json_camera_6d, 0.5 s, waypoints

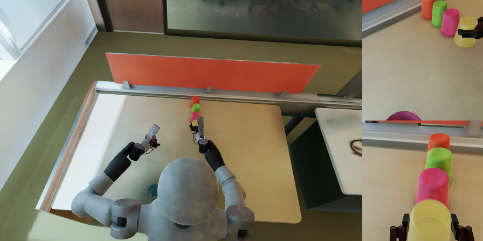R 111 29 1505, -11 -53 84, 99 -8 8, 61. L -174 135 1356, 29 -16 94, 83 54 -16, 2. Camera 1344, 3 -54 -84
{"right": {"position": [0.111, 0.029, 1.505], "rotation": [-0.019, -0.842, -0.540, 0.993, -0.077, 0.085], "gripper": 0.061}, "left": {"position": [-0.174, 0.135, 1.356], "rotation": [0.480, -0.830, -0.284, 0.829, 0.536, -0.163], "gripper": 0.002}}

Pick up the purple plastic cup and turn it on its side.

{"right": {"position": [0.110, 0.028, 1.507], "rotation": [-0.020, -0.842, -0.539, 0.993, -0.077, 0.084], "gripper": 0.046}, "left": {"position": [-0.174, 0.133, 1.354], "rotation": [0.483, -0.827, -0.286, 0.829, 0.537, -0.154], "gripper": 0.000}}
